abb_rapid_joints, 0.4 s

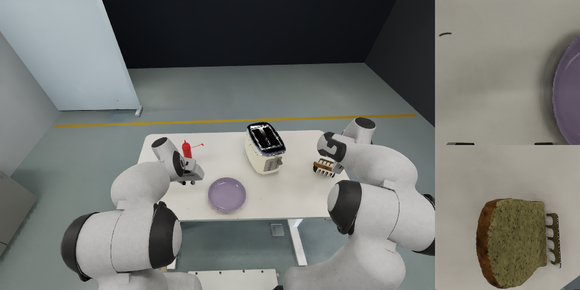R joints -14 6 -12 -121 1 136 -41, 536 -503 168, 14 -8 -99, 86 -49 16, 78. L joints 1 -5 0 -141 -22 130 70, 452 221 113, -6 -29 -96, -15 -94 30, 35. Camera -83 61 961, 68 2 -74, 0 -100 -2
T_ROB_R: MoveAbsJ [-13.9,6.2,-12.0,-121.0,0.8,136.4,-41.2], vmax, fine, tool0;
T_ROB_R: g_MoveTo 78.0;
T_ROB_L: MoveAbsJ [0.7,-5.4,0.1,-140.9,-21.8,129.7,70.3], vmax, fine, tool0;
T_ROB_L: g_MoveTo 35.5;

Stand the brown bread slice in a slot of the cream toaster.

T_ROB_R: MoveAbsJ [-13.3,11.7,-10.4,-122.1,2.5,143.7,-43.8], vmax, fine, tool0;
T_ROB_R: g_MoveTo 77.6;
T_ROB_L: MoveAbsJ [4.6,-13.6,1.9,-144.6,-14.6,126.3,65.6], vmax, fine, tool0;
T_ROB_L: g_MoveTo 36.0;
